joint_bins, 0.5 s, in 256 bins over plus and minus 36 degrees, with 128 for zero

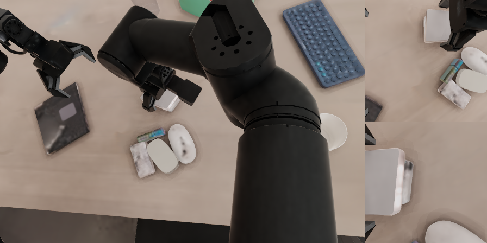R joints 101 -177 -78 -66 95 -63 1, 430 36 33, 3 14 -99, -90 43 3, 96. L joints -56 57 -64 -101 -1 11 -84, 419 217 155, -16 -27 -95, -89 46 1, 106. Camera 156 -196 717, 26 22 -94, 9 -98 -20

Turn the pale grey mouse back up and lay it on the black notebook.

113 138 114 108 106 109 145 255 128 128 128 128 128 128 128 255
